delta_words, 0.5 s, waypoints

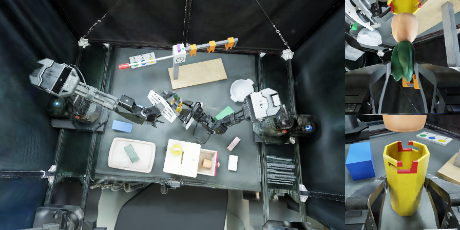R 25 987 324, -83 12 55, 55 -2 83, 52. L 23 837 318, 58 59 56, -68 -2 73, 30. Camera 1054, 0 96 27, 100 0 0

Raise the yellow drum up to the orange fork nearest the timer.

R right 0 tipaway 0 close 41 L down 8 away 3 ccw 1 close 30
